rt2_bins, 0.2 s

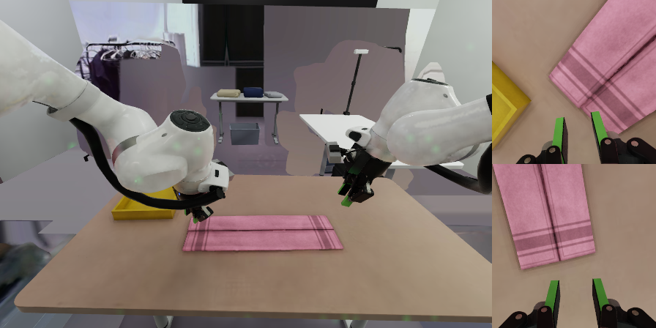R 459 -249 136, 21 19 -96, 97 -15 18, 40. L 438 206 86, 34 16 -93, -57 -75 -34, 31. Camera -45 64 498, 89 -2 -45, -2 -100 2

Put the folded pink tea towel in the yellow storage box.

0 128 130 143 186 129 125 138 130 133 125 112 148 172 162
